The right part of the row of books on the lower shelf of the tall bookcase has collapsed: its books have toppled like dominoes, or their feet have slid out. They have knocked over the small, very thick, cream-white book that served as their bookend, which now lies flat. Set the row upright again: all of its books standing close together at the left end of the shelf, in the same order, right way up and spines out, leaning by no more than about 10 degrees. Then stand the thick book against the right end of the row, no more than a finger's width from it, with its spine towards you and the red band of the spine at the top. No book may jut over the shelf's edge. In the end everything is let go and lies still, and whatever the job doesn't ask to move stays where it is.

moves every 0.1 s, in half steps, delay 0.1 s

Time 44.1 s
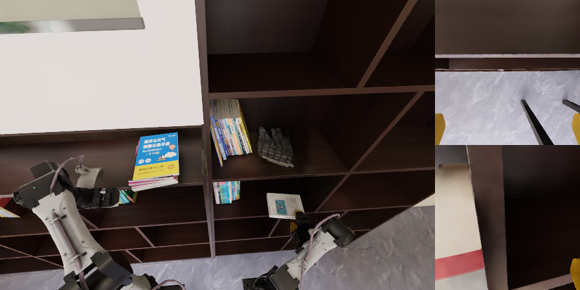C546 R610753352490526596499597474094 L398647329500591542600496509094

R505482494504494496500
R508470499511488495500
R510464499517478496492
R510460499523472494492
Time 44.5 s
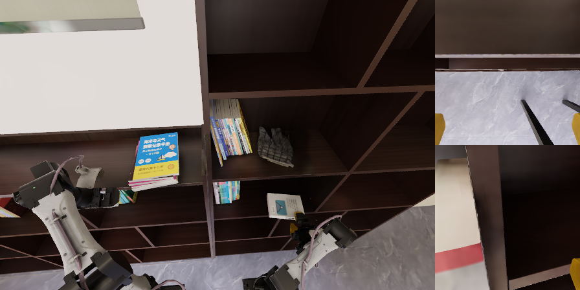C546 R609752350487525596496597474092 L398647329500591542600496509094

R516454502529468493490
R516454500533466494493
R510466501525474495500
R500480498514482498500
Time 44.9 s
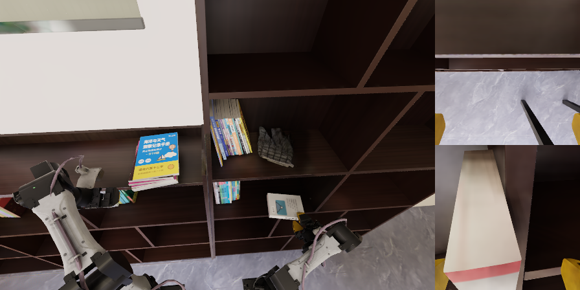C546 R611747351474513596500599486081 L398647329500591542600496509094

R494494497506490501500
R502498500504494498500
R506500501
R508500501
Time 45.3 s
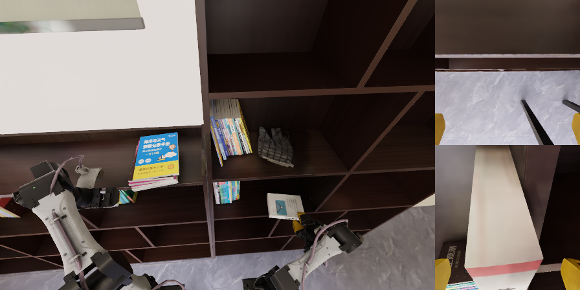C546 R610746350468509594499599490080 L398647329500591542600496509094

R508500501
R506500501
hold
hold
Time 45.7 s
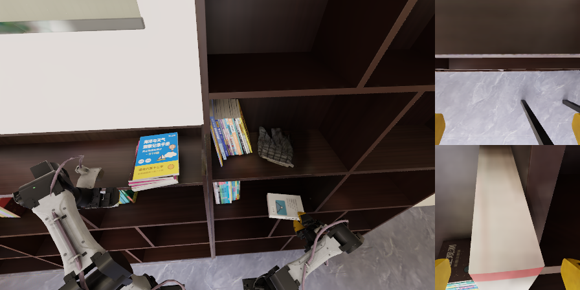C546 R611745351468509594501600491080 L398647329500591542600496509094

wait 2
R500502502
R500502504
R497500512500498500493
R494498519500496500493
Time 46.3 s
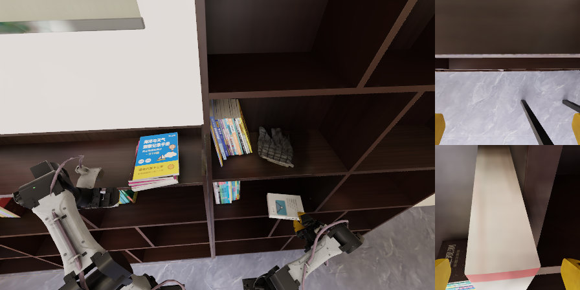C546 R611746351468509594501600491079 L398647329500591542600496509094

R493498525500496500491
R489498531500494502494
R489500525500496504460
R492500515500498504460
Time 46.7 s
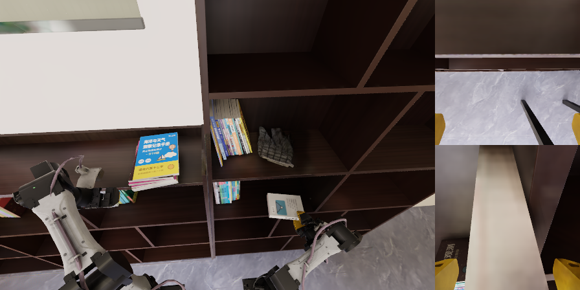C546 R611746353466508594502600492058 L398647329500591542600496509094

R497500510498500504460
R495502508498502504467
R497500508498502504468
R495502508498502504468
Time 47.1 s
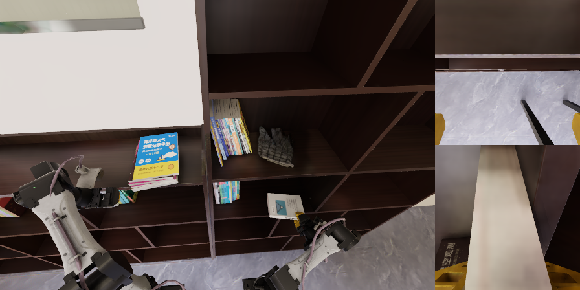C546 R611745354465507594502600493033 L398647329500591542600496509094

R495490508498500498490
R495480508501500494490
R489454509504500478490
R483428512506498466490
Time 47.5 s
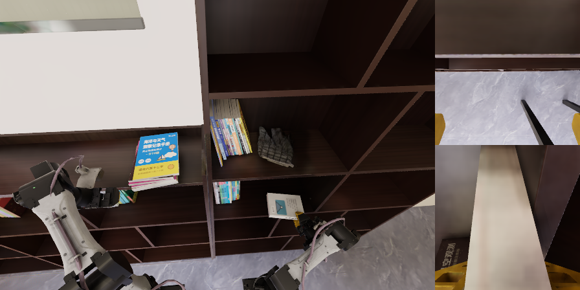C546 R610745354466508594502600492033 L398647329500591542600496509094

R476408518510496449490
R475394523515494433490
R471396525516492427490
R465404524512492429490
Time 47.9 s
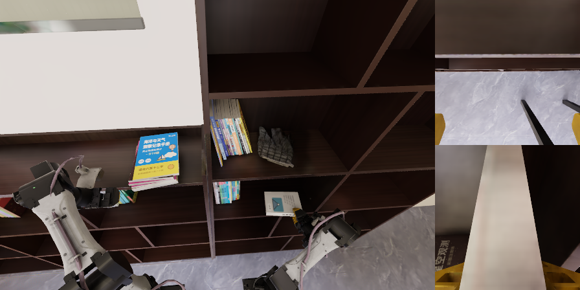C546 R605736356467515593517598490031 L398647329500591542600496509094

R459406526512490429490
R455408527512488429490
R449412529514488429490
R441416528514488431490
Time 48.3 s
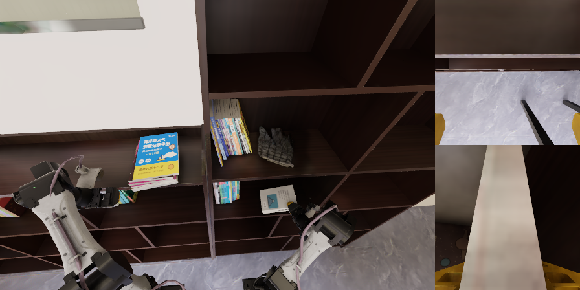C546 R597726360469527591544589489031 L398647329500591542600496509094

R436424529511490435490
R434428529511490439490
R457440522511494451490
R459442522511494453490
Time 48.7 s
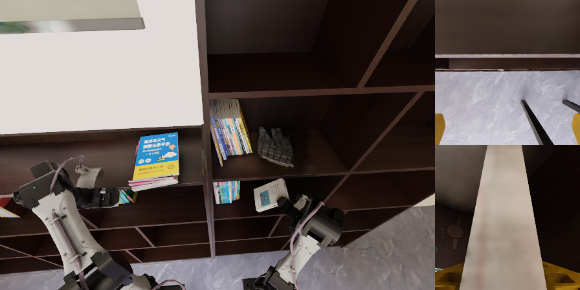C546 R584718365471535589568573493031 L398647329500591542600496509094

R453442523509494451490
R458444520511494457490
R450446519513494455490
R446450516511496453490
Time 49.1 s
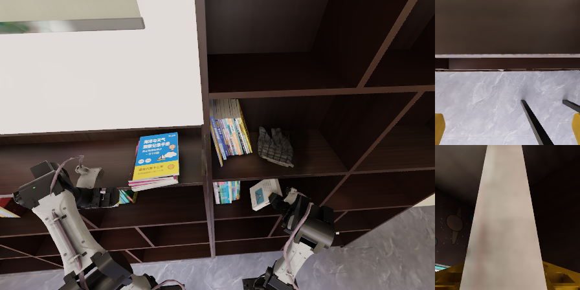C546 R575714368475541588581559496031 L398647329500591542600496509094

R454450515512496459490
R450452513513494457490
R449454511513496455490
R455454509512498459490
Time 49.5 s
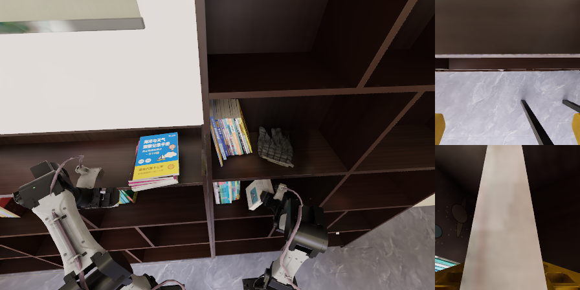C546 R564711370478545587590543500031 L398647329500591542600496509094

R449456509512498459490
R447456508513498455490
R459460508514500463490
R459462506514500465490
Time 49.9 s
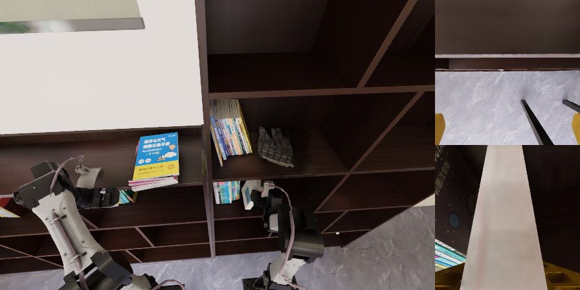C546 R552709371482548586596526505031 L398647329500591542600496509094

R459464506514502463490
R471464505513502471490
R474466503513502473490
R472468503513502477490
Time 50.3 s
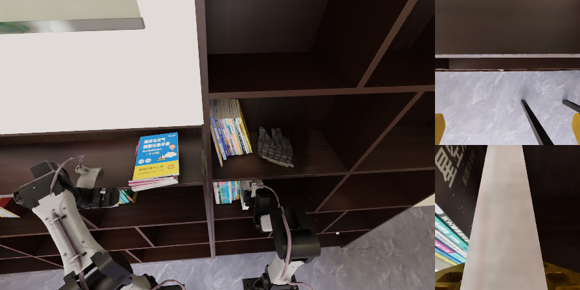C546 R544709371488550586599511508031 L398647329500591542600496509094

R472468503512502479490
R472472503512500485490
R473474505511498489490
R473476505511496491490
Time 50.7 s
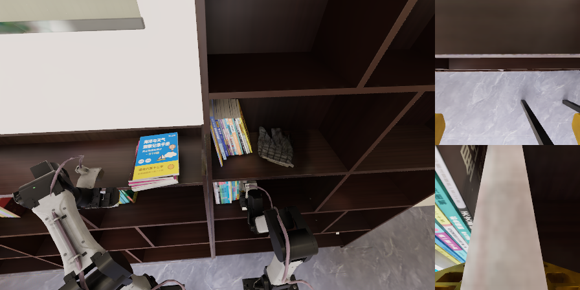C546 R539709370494550586600501506031 L398647329500591542600496509094

R477482508511496493490
R481488508510496497490
R485488508510496499490
R485494506508496501490
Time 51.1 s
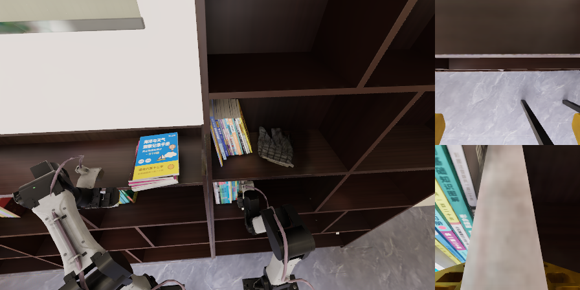C546 R537709370497549587600496506031 L398647329500591542600496509094

R487498505506494501490
R488500503506494501490
R488498501504494500490
R488496499502494500490
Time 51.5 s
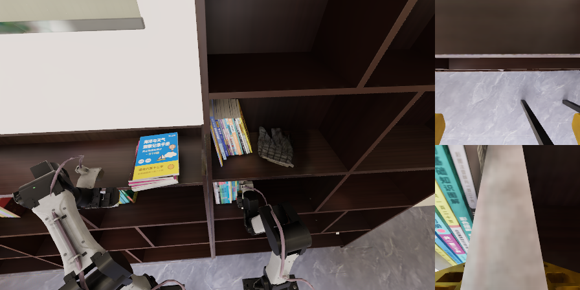C546 R537710371497547588600495506031 L398647329500591542600496509094

R488496497
R488494497502494502490
R488496497502494502490
R488496497
R490496497
R490496497
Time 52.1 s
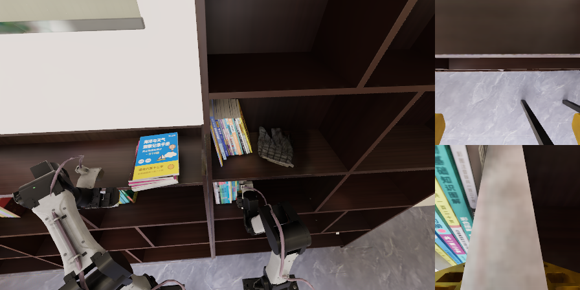C546 R537710371497547588600494506031 L398647329500591542600496509094

R490496497
R492496499
R492496499
R492496499
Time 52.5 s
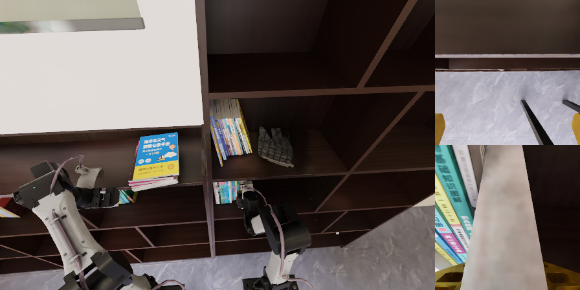C546 R537710371497546589600494507031 L398647329500591542600496509094

R492496499
R492496499
R492496499
R492496499
R492496499
R492498499
R492500499
R492506497
R492510497500498500490
R492510499498498500507
R492510501
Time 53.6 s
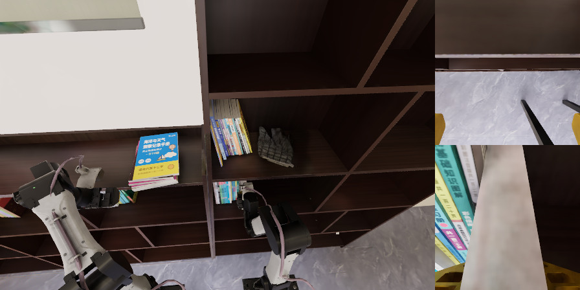C546 R537710370497546589600494507031 L398647329500591542600496509094

R492508501498498500525
R492508501498498500525
R508508503498504498513
R522508504499510494500
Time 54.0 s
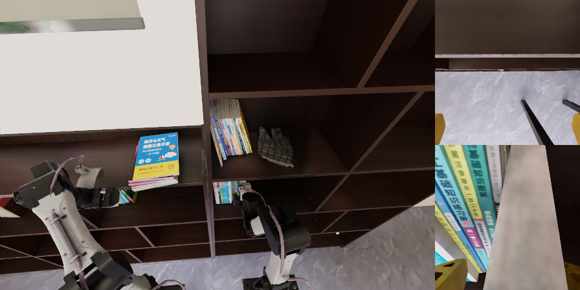C546 R533710370490546588599497512055 L398647329500591542600496509094

R522508504499510494500
R520508504499510494500
R520506500499508494509
R519502494498508496509
R519488476500504498506
R519478456500502498500
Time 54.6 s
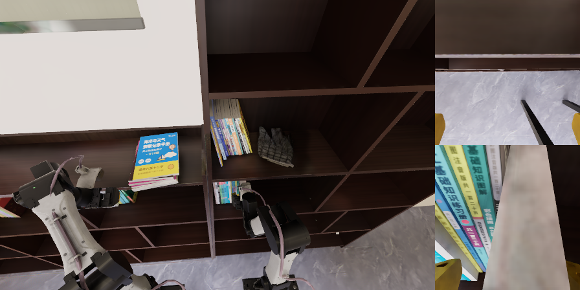C546 R533710369490546588599497512064 L398647329500591542600496509094

R519468440500500500500
R517464435502498502500
R515468439500498502500
R514476445500498502500
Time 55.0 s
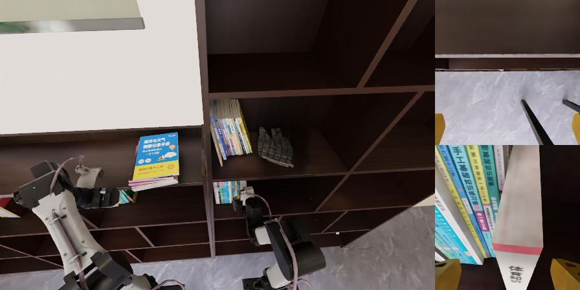C546 R534705360487546588599499515065 L398647329500591542600496509094

R513482455
R513492469
R513498473496502498500
R513500473
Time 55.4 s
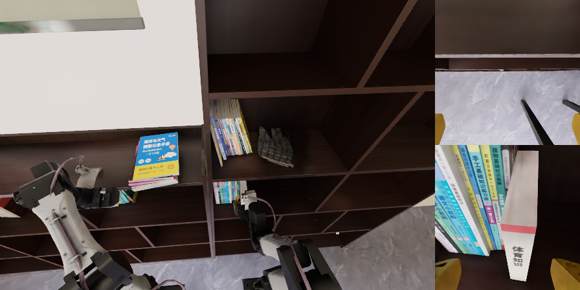C546 R534701354484545588598500518065 L398647329500591542600496509094

R513498473498502500500
R513496477
R513502475
R515502475496504498500
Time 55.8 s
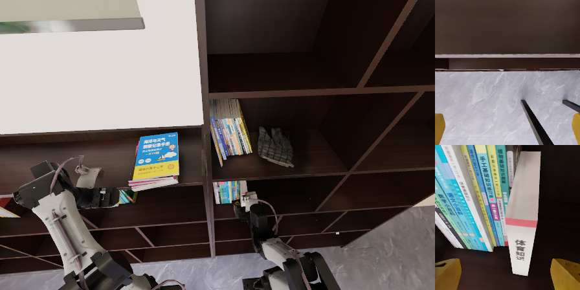C546 R534699351482545587598501520065 L398647329500591542600496509094

R513502477
R512504481
R513508487
R513512489
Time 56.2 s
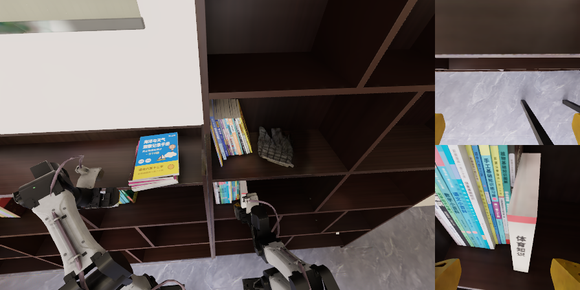C546 R534698349481545587598502520065 L398647329500591542600496509094

R513514489496504498500
R513514491
R515512492496504498500
R513508495
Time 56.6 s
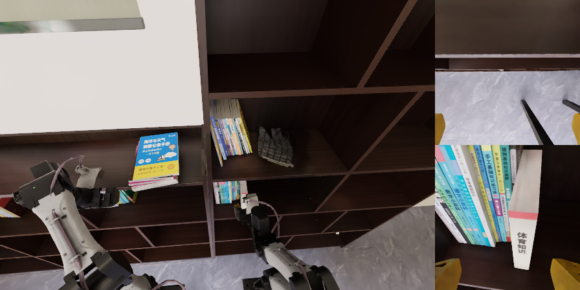C546 R534699348481546587598502521065 L398647329500591542600496509094

R508504497
R508504499
R508502499
R506500501
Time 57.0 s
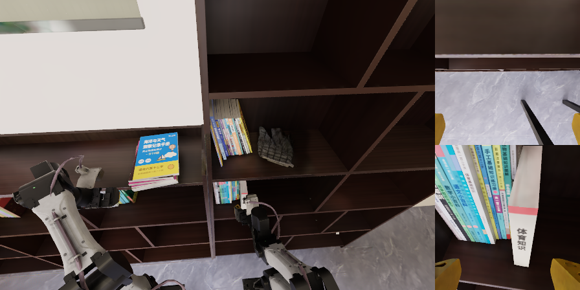C546 R534699348481546587598502521065 L398647329500591542600496509094

R504500500
hold
hold
hold
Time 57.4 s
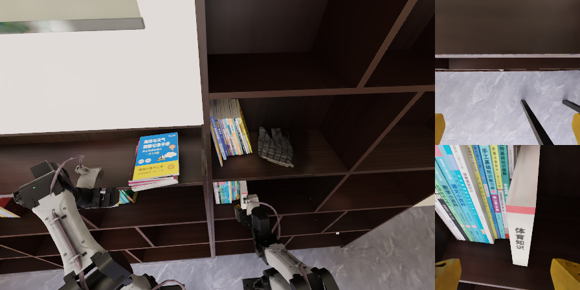C546 R535699348481546587598502520065 L398647329500591542600496509094

hold
hold
hold
hold
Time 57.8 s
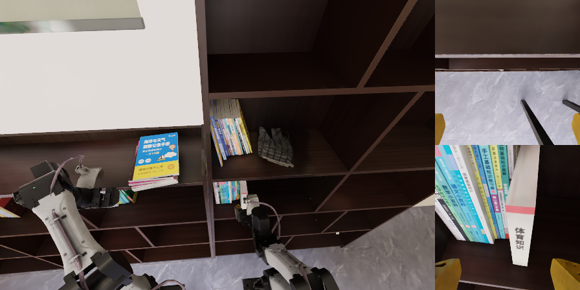C546 R535699348481546587598502520065 L398647329500591542600496509094

hold
hold
hold
hold
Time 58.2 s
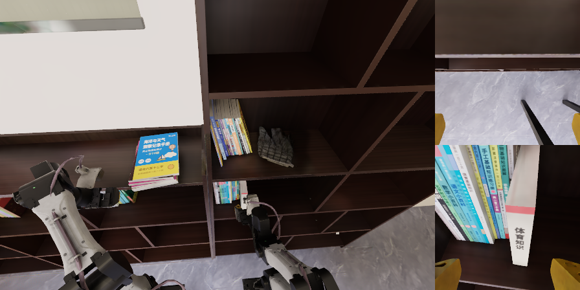C546 R535699348481546587598502520065 L398647329500591542600496509094

hold
hold
hold
hold
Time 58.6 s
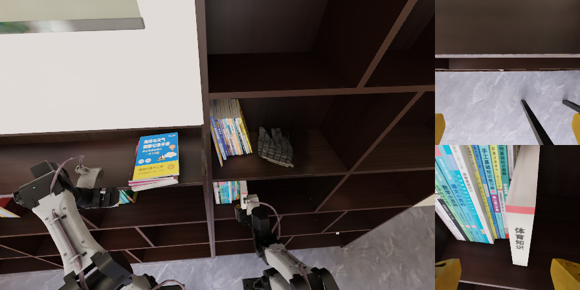C546 R535699348481546587598502520065 L398647329500591542600496509094

done
